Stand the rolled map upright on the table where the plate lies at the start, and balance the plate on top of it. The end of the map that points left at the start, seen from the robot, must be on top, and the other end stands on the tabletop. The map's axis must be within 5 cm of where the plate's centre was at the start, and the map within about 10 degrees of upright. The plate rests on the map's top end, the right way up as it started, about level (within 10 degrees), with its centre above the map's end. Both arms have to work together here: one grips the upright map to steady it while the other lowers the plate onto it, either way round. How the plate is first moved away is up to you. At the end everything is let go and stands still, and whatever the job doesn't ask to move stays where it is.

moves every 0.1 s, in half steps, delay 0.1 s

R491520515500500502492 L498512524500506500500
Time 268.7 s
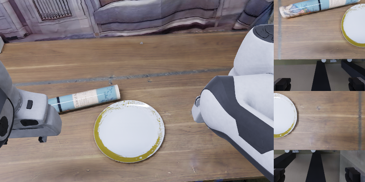C552 R557645338501600499600499509079e565559225 L431646328498600500600502507079e440559215

R479540530500500504492 L498524550500514500500
R470556542500500504493 L496536570498516500500
R472552542500500504495 L496536570498516500500
R473546538 L494530564500516500500
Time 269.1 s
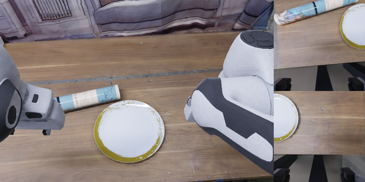C552 R553654344499600499600501509062e565556234 L430652338498600500600502497078e439555226

R484528523500500504506 L497518538500510500500
R482532524500500504495 L496520540500510500500
R477536532500500504495 L497524552500514500500
R470554542500500504500 L496536568500516500500
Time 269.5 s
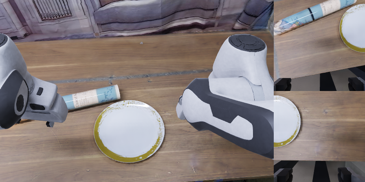C552 R549661350496600499600504509055e563554245 L430656347498600501599502488078e438553239

R481538528500500504505 L496528546498510500500
R484530525500500504494 L496520540500510500500
R480534526500500504494 L496522546500514498500
R470556540500500504500 L496538566500516498500
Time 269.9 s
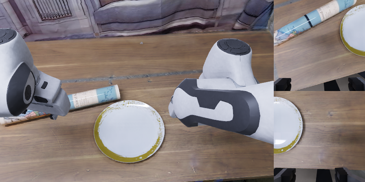C552 R545669356494600499599506509046e562553258 L429661358498600500598502478078e437554253

R479540528500500504506 L498530546500510500500
R482530524500500504494 L498522540500510500500
R480532524500500504494 L496522546500514500500
R473554534499500506500 L494540566498516500500
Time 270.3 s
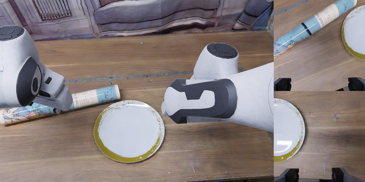C552 R540677361492600499599509508038e559554270 L429667367498600501595502469078e436556265

R482540526500500504506 L496532546500508500500
R484528523500500504494 L499522538500510498500
R480530522500498504494 L498524542500516498500
R476544526500498504500 L497536554498516498500
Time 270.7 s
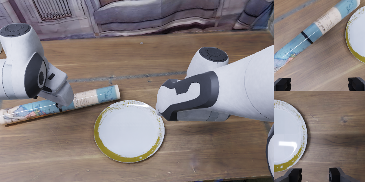C552 R536685367489599498599511509031e557557282 L428673377499600501591502459078e436560277

R477550528499500506496 L497546558500518500500
R478542526499500508494 L497538556500524500500
R478540524499500508500 L496536548500526500500
R480540522501500508507 L496538544498524500500
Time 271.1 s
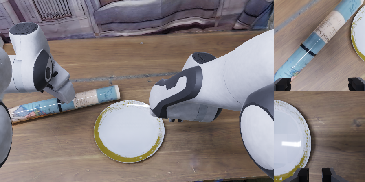C552 R532695372485599498598515509019e554562292 L428682388499600500584501445078e435566289

R484532517501500508500 L497530534500524498500
R487524513499500508500 L497526530500524498500
R489520511499500508500 L496522522500524500500
R487520511499500508500 L498522518500526500500
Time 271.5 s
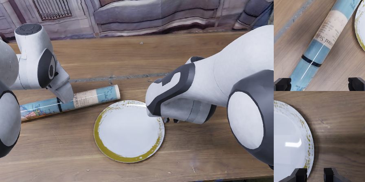C552 R529701375480598498598520509022e554566299 L427688395499600500572501431078e434572296

R491518507499500508500 L501518514500526500500
R492516505499500506500 L497516512500524498500
R493514505501500508500 L497514510500524500500
R492512505499500508500 L499514510500526500500
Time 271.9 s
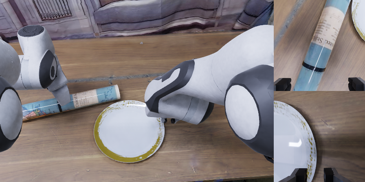C552 R527704376475597497596525508022e554569303 L427692398500600500557500418078e432575300

R494512503499500508500 L501514508498526500500
R494512503499498508500 L497514508498524498500
R492512503499500508500 L495514506500524500500
R494514503499500508500 L498512504500524500500
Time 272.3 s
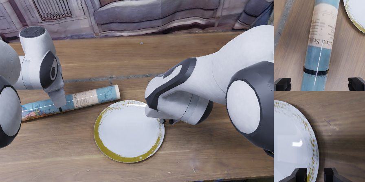C552 R526707377470595497595530508022e556570306 L427694399500600500541500409078e431577302

R494512503501500506500 L502514502500520500500
R494512501499500506500 L500516502500516498500
R496508502 L498510504500508500500
R496504502 L500504502
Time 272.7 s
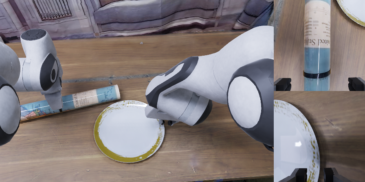C552 R525709377466594497594534508022e557572308 L427697399500600500528500404078e430578303

hold
hold
hold
hold
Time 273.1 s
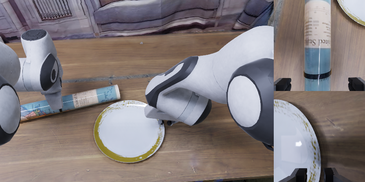C552 R524709377466594496594534508022e557573309 L427697400500600500527500404078e430579303

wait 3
R498518502 L500520504
R496536504 L499538508
R494538503 L499552510
R494522501 L499546508
R496506502 L500530504
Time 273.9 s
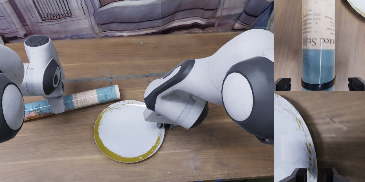C552 R523715377466594496593535508022e557576313 L427705400500600499528499404078e429582307

R496504502 L500522502
R496506500 L500522502
R494506499 L498522502
R494504499 L500516502
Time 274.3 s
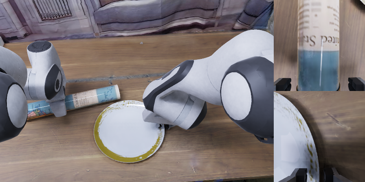C552 R523716377465594496593535508022e557577313 L427710400500600499528499404078e429585309

R494504499 L500512502
R492502501 L500512502
R492502501 L498514502
R492502499 L498512502
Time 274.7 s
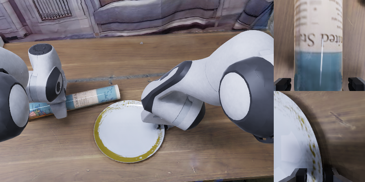C552 R521717377465594496593535508022e556577314 L427712400500600499528499404078e429587310

R492504499 L500508504
R494502499502500498478 L500504504500502500460
R494502499502500498478 L500504502500502500460
R498502500500500498484 L500502500500500500460
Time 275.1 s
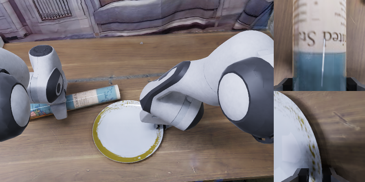C552 R520717377466594497593535509017e556578314 L427714401500600499527499404062e428588311

R502504498500500500484 L500502500500500500460
R502504498500500500484 L500502500500500500460
R502502498 L500502500500500500460
hold
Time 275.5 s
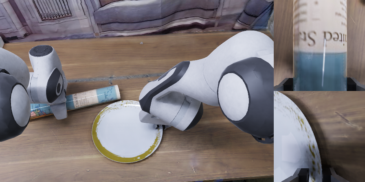C552 R520717377465594497593535509017e556577314 L427714401500600499527499404061e428588311

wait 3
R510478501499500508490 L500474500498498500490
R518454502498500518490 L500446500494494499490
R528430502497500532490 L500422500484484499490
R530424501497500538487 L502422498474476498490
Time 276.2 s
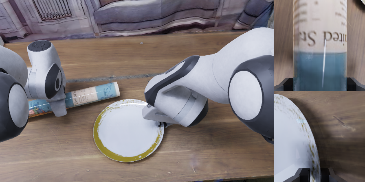C552 R522711377457590496590543508012e560575311 L427707400500600496531496405061e429586309

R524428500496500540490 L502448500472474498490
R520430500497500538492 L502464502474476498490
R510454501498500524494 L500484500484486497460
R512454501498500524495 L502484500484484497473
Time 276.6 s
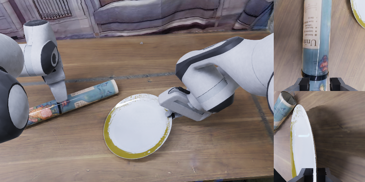C552 R528697378435576494576565506005e570569304 L427697400504597478547479414016e430585309

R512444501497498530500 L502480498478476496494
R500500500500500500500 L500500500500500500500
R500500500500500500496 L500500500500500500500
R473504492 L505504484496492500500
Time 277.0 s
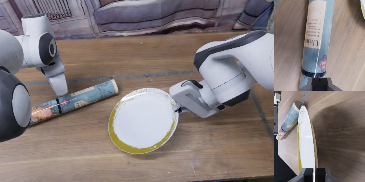C552 R530692378428569494569572506005e573568301 L427696400507596472553472420000e429587310

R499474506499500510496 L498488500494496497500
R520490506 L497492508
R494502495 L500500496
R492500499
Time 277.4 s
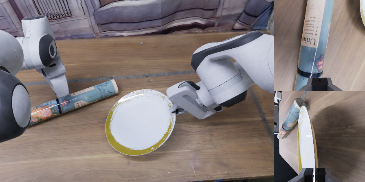C552 R529691377426567493567574506005e573568302 L427696399508595470555470422000e429587310

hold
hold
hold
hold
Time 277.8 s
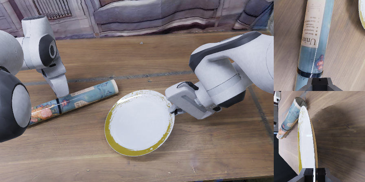C552 R528691377427568493567574506005e572568302 L427695399508595470555471422000e429587310

hold
hold
hold
hold
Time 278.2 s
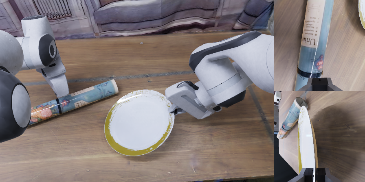C552 R528691377427567493567574506005e573568301 L427695399508595470555471422000e429586310

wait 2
R510478501499500510496 L500502500502502500540
R518454502498500518496 L500502500504502502540
R528434504499500530496 L498502500506504503540
R528432502499500534496 L498502498508504503540
R514462501500500522496 L498502500506502503532
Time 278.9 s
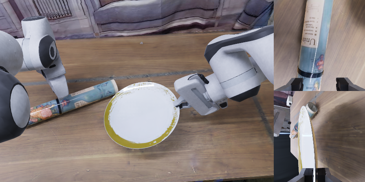C552 R532680378417555492555583505005e575566299 L427695399507596473553473420052e429585309

R516462501498502520496 L498504498506502503518
R514448499498500528496 L498502500506504503500
R518454502500500524496 L498502500506502503500
R528460504501502508496 L500502500504502502500
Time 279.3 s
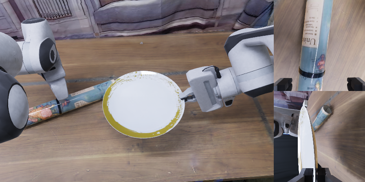C552 R536670378408539492539592504005e578566296 L427696399506597477552477418075e430584308

R514452501 L498502502506502503500
R520430502 L498502500506504501500
R520454500
R520466498 L498502500504500502500
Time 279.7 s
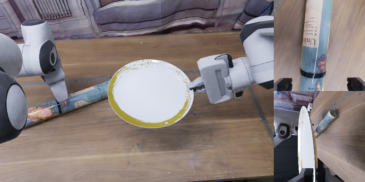C552 R540659379408538493538593504005e577563291 L427696399505598480551480416075e430583307

R520458500 L500502502506502503500
R530432503 L500504500506502503500
R520454502
R516464499 L498502500504502500500
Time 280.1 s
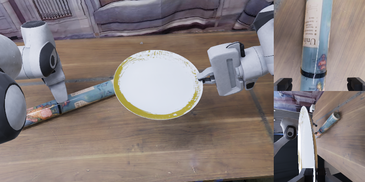C552 R545648379408538493537593504005e575560286 L427696399504598482550483415075e430582306

R520458502 L498502500506502503500
R532430503 L498502500506502503500
R520452500
R514464499 L500500502504502502500
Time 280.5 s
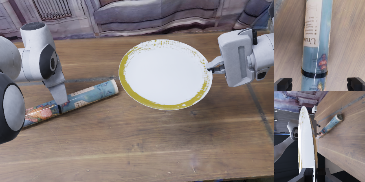C552 R549637379408537493537593504005e574558283 L427696399504599485549486414075e430581306

R518458502 L500502502506504503500
R532432505 L500502500506504503500
R522454500
R516464499 L498500500504502500500
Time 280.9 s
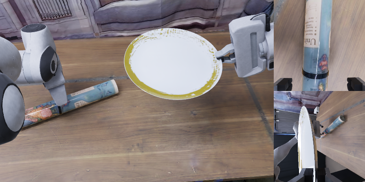C552 R553627380408538493537593504005e572557280 L427697399502599488547489413075e430580305

R518458502 L498502500506502501500
R530430505 L498502500506502503500
R522452502
R516464499 L498500502504502502500
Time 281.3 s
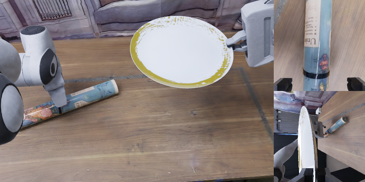C552 R557616380408538493537593504005e572557278 L426697399502600491546491412075e430579304

R520458502 L498502500506502501500
R530432505 L498504500506502501500
R522452502
R514466501 L500500502504502502500
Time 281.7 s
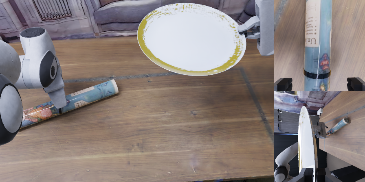C552 R562606380408538492537593504005e572556277 L426697399501600494545494411075e430579304

R514468503
R520454504 L500500500504502502500
R518462504 L498502500
R512476503 L498502500504502500500
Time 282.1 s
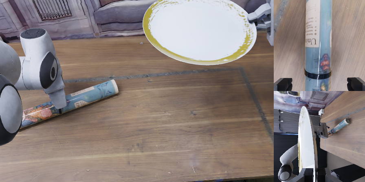C552 R565598380408538492538593504005e573556276 L426697399501600496544496410075e430578303

R508484505
R508484503
R508486503
R508488503 L500500502502502502500
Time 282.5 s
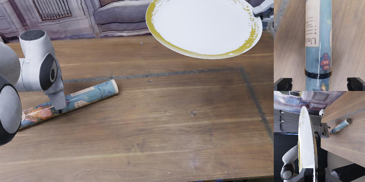C552 R566594380408538492538593504005e573556277 L426697398501600498544498410075e430578303

R508488503
R506488503
R506486503 L498502498502500500500
R506492503
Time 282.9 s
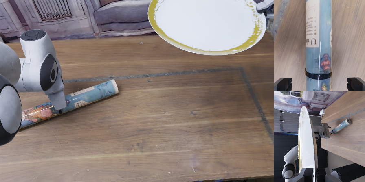C552 R567592381408538492538593504005e574557277 L426697399500600498543499410075e430578303

R504498502
R502502504
hold
hold
